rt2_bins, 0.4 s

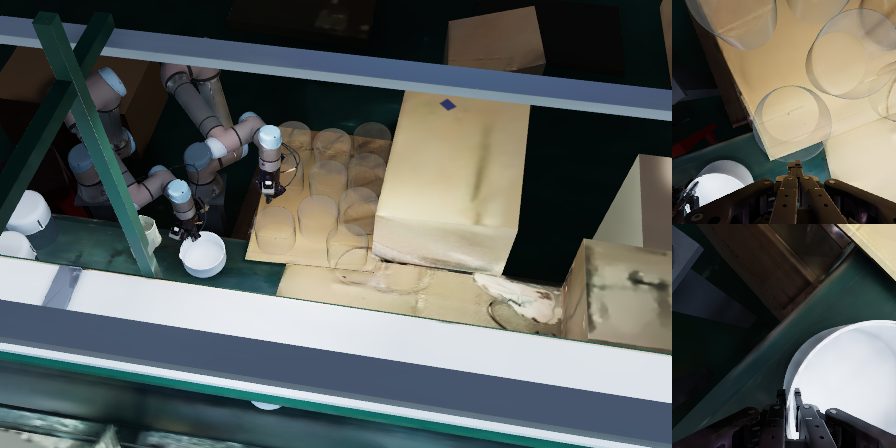R 301 223 73, 0 0 -100, 82 57 0, 10. L 280 535 285, 15 -9 -99, 50 87 0, 0. Camera 1832 776 2299, -58 0 -81, 1 100 0

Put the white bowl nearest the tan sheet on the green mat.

0 128 129 127 128 128 128 140 128 128 128 128 128 128 255
